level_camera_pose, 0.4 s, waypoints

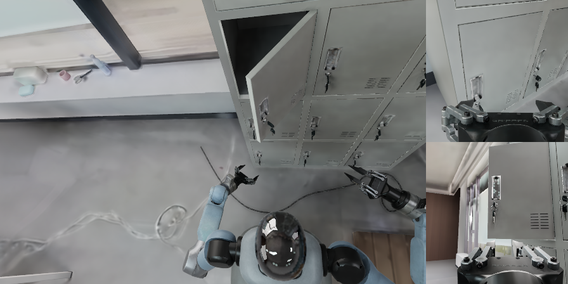R 260 970 265, -81 -24 54, 55 0 83, 30. L -117 1539 461, 57 58 58, 74 -7 -67, 104. Camera 1953, -21 90 39, 97 23 0
R565743316419476554555500583030 L471885365557558558574493433104

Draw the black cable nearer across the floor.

R565743316420476555556500583031 L491922345558576528547497412104
